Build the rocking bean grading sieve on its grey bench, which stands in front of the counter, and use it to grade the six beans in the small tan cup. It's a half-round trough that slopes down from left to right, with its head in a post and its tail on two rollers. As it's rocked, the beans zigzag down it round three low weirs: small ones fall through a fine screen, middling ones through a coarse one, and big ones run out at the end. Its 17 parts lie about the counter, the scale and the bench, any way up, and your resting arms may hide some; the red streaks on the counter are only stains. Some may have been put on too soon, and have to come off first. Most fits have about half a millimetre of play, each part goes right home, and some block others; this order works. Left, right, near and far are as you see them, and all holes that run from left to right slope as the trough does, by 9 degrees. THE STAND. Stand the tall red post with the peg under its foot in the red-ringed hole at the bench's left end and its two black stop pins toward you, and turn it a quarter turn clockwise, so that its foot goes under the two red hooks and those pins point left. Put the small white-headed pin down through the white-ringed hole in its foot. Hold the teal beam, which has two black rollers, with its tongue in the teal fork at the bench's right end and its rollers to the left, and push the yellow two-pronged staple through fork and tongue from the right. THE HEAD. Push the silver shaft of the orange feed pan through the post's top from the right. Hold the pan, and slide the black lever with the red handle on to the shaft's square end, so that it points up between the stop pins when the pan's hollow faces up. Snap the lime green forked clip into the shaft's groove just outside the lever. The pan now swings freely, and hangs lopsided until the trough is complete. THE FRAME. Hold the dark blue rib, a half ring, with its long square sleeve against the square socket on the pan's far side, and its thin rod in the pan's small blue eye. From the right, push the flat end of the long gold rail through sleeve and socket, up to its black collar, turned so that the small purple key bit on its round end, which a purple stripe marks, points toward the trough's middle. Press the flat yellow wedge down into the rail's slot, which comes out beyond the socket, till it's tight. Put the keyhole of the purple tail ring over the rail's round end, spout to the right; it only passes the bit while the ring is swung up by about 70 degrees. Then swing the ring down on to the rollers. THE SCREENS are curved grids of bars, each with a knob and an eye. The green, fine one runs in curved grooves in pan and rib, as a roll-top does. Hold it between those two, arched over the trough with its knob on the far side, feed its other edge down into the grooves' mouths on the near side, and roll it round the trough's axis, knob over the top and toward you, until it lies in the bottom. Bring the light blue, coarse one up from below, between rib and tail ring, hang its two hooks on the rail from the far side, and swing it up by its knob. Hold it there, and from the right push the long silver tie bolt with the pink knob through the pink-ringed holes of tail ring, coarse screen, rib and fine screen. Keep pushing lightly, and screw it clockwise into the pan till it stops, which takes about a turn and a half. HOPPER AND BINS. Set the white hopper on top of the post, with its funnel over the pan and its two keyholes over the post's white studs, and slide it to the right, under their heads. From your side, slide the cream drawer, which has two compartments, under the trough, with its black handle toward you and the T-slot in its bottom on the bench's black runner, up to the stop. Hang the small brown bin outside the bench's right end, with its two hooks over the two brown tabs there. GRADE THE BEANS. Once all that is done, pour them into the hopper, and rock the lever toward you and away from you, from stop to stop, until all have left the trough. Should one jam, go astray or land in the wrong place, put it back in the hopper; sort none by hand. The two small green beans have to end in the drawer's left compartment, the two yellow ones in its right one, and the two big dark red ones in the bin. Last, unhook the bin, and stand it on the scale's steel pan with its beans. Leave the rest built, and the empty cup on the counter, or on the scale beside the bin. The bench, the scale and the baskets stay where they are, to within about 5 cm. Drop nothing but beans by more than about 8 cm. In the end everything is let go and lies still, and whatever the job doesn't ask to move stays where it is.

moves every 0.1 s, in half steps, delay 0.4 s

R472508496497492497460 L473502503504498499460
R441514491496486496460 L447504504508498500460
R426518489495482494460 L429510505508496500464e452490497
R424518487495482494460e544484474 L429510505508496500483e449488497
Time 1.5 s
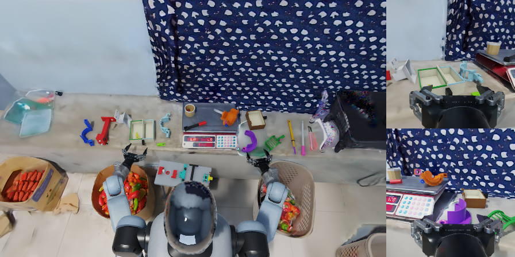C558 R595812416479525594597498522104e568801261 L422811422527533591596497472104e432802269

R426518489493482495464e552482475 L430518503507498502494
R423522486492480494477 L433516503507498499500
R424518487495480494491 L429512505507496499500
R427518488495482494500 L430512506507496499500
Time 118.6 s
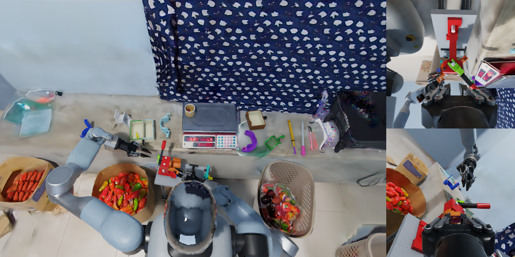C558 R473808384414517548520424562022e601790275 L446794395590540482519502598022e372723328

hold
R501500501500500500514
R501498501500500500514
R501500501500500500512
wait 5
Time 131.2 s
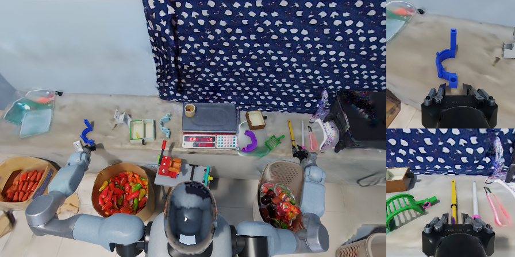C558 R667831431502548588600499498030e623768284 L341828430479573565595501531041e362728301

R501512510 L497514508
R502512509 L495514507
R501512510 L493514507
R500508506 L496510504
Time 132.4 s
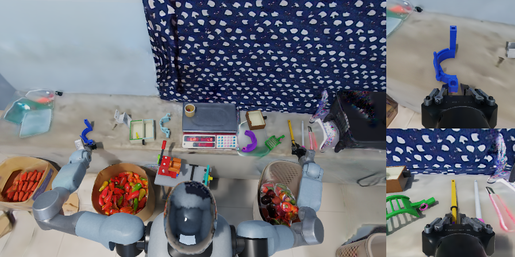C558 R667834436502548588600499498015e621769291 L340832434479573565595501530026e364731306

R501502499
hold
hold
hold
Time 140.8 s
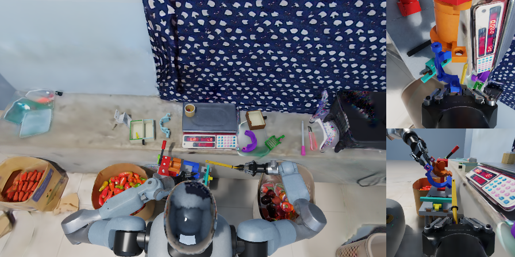C558 R562833393406531515514494599011e624762299 L510813371572558538525427563022e377768297

hold
hold
hold
L500500497497500500490
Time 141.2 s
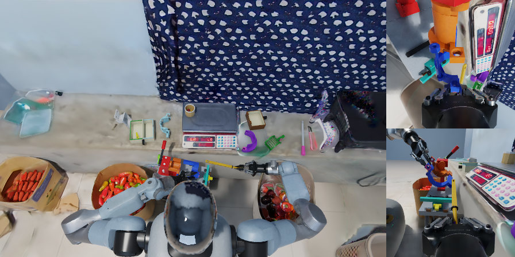C558 R562833393406531515514494599011e624762299 L510812372572557539525426563022e377768297

L499500493497502500490
hold
Le505506493
Le505508493
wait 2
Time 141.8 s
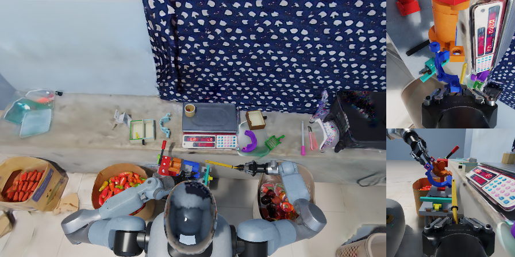C558 R562833393406531515514494599011e624762299 L510812371573557538525427563022e377768297

hold
L496502498497502500490
L489502497
L484502503
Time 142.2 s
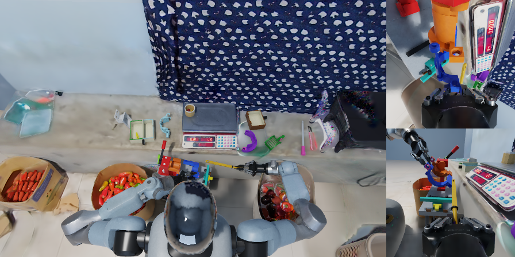C558 R562833393406531515514494599011e624762299 L510812372573557538525427563022e377769296

L486500505e501506477
L487500504e504510475
L490500504
L487500504
L484500503
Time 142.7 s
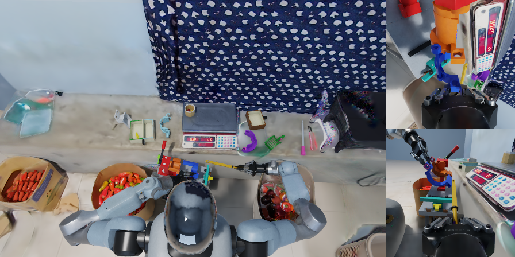C558 R562833393406531515514494599011e624762299 L508812371573558536526427563022e376768295

L487500504e503508479
L493500501e507512481
hold
hold
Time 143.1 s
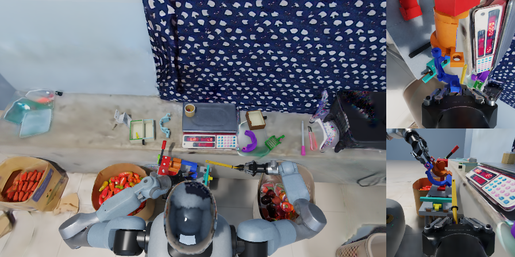C558 R562833393406531515514494599011e624762299 L506811371573558536526427563022e377768293

hold
hold
L499506496516504497490
L498512491530506495490
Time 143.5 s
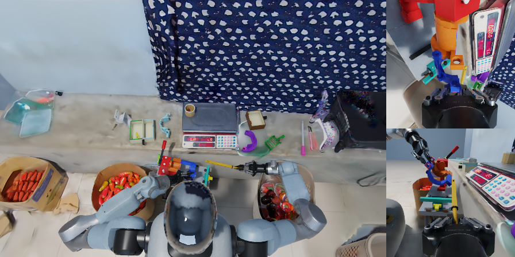C558 R562833393406531515514494599011e624762299 L505811372573558537526427564022e377769290

L492528483530506495490
L491528484530506495490
L489532488529504496490
L491532490530504495490e503502465
L491530492530504495490e509510468
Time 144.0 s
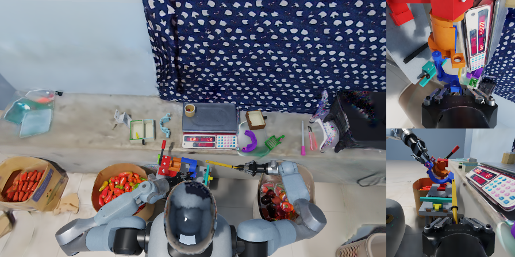C558 R562833393406531515514494599011e624762299 L505812371576549543525417550022e375767286

L490530495530504495490
L492528497529504496490
L493528498524502497490
L494522500519502497490
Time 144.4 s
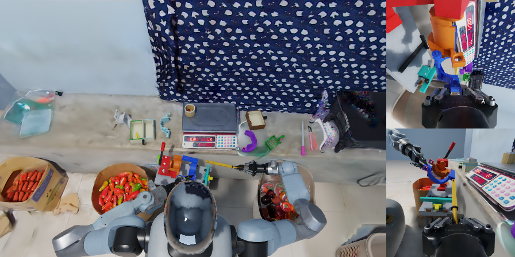C558 R562833393406531515514494599011e624762299 L504815369580534549522406527022e374765279

L494520500519502497490
L494520500521502497490
L496522501520502495490
L496516504511502498490
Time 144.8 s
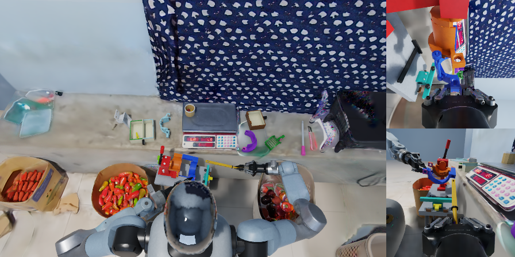C558 R562833393406531515514494599011e624762299 L504819369583520552519402507022e377769276

L496510504
hold
hold
hold
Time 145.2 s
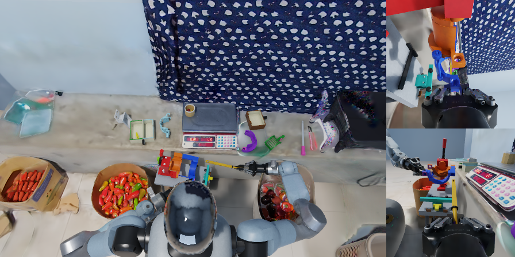C558 R562833393406531515514494599011e624762299 L503822369584510553516402493022e379772275

R483498499
R472494498499502499490
R466496492
R472496493
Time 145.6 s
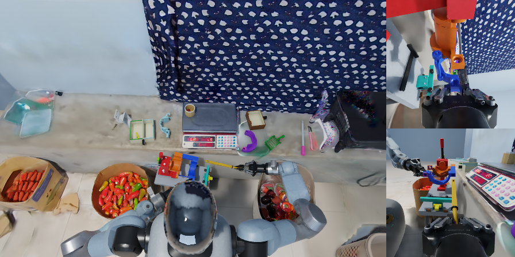C558 R562833393406531515514494599011e625761298 L503823369584509553516402492022e380773275

R481500493
R486500496
R486502496
R483500499
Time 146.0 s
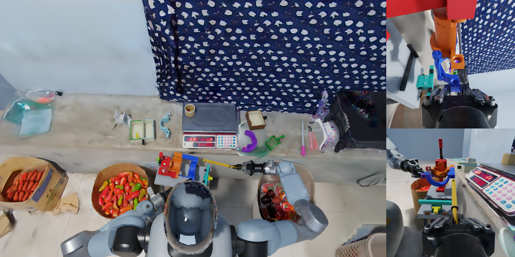C558 R558832394406531516515494599011e625761297 L503823369584509553516402492022e380773275

R482500498
R483500499
R487500498
R492502497
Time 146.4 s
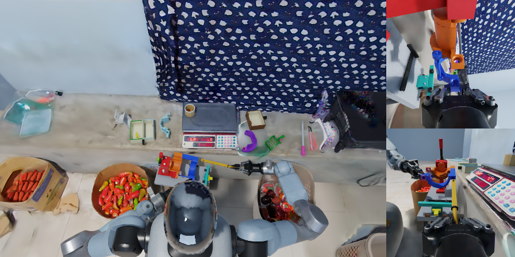C558 R555832394406531516515494599011e625761297 L503823369584509553516402492022e380773276

R496502496
R497502497
R497504497
R497504497
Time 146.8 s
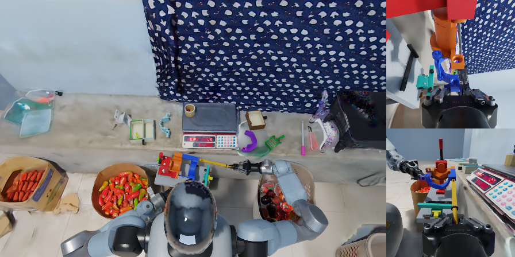C558 R553831394406531516515494599011e625761297 L503823369584509553516402492022e380773276

R497502497
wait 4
L500500503496496501490
L501500507493494501490
L503496503494498500490
hold
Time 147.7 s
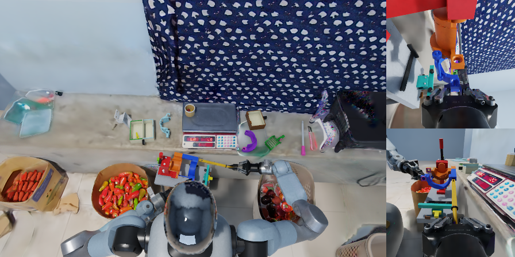C558 R552832394406531515515495599011e625761297 L503823369584509553516402492022e380772275

hold
hold
hold
R498500504 L501500499501498499490
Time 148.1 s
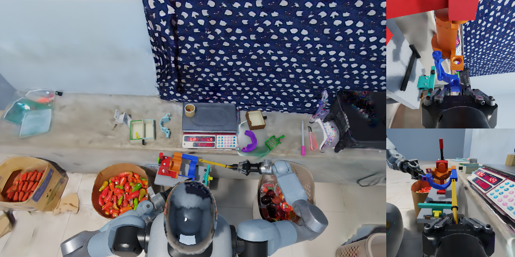C558 R552832394406531515514495599011e625761297 L503823370583512554517402495022e380772275

R498500507 L501500499506498497490
R497500511
R499500511501498499490 L500504500
R499500511
R499498514
R500500508
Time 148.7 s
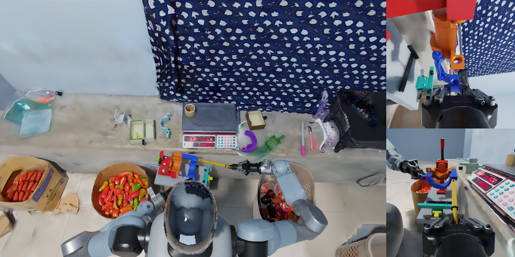C558 R552832394406531515514495599011e625761297 L503823370583510555516402493022e380773275

hold
hold
hold
hold
